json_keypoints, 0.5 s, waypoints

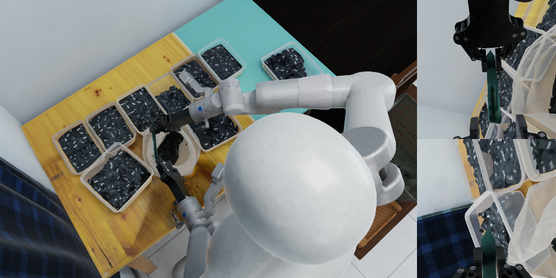R 465 -4 162, 44 75 -50, -24 -44 -86, 13. L 355 41 170, 97 -16 -20, -25 -43 -87, 38. Camera 16 159 1137, 31 -25 -92, -63 -78 0
{"right": {"points": [412.5, -93.6, 222.2, 469.3, 3.1, 176.3, 461.2, -11.5, 147.6]}, "left": {"points": [239.3, 60.2, 194.1, 348.1, 29.0, 144.8, 362.6, 53.9, 195.0]}}

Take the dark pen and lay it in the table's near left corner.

{"right": {"points": [411.1, -92.7, 221.2, 467.4, 3.3, 174.0, 460.1, -9.2, 148.9]}, "left": {"points": [265.3, 61.2, 187.3, 374.1, 30.0, 137.9, 388.6, 54.9, 188.2]}}
